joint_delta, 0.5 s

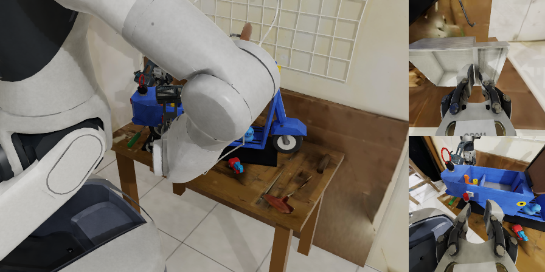R joints -54 -34 -22 -96 -41 16 -38, 286 -70 164, 58 79 -20, 81 -59 0, 29. L joints 20 -80 60 -41 107 -16 33, 458 256 67, -1 0 -100, -26 97 0, 8. Camera -219 -780 684, 54 64 -55, 76 -65 0

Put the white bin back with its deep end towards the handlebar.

R498506502494502506501501 L339569501295496449475492
